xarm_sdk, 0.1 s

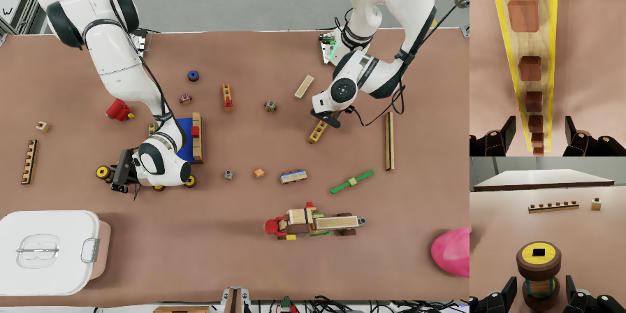R 566 -467 39, -10 -91 -40, -99 11 0, 63. L 256 438 26, -41 30 -86, -58 -81 -1, 62. Camera 830 28 933, -35 -2 -94, 0 100 -2
right.set_servo_cartesian([566.1, -466.7, 38.8, 179.3, -66.6, -95.4])
right.set_gripper_position(595)
left.set_servo_cartesian([256.2, 438.1, 25.5, -179.7, 30.4, -35.4])
left.set_gripper_position(590)

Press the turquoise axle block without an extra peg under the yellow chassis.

right.set_servo_cartesian([567.0, -466.6, 38.7, 180.3, -66.7, -96.5])
right.set_gripper_position(206)
left.set_servo_cartesian([255.9, 438.4, 25.7, -179.7, 30.4, -35.4])
left.set_gripper_position(187)
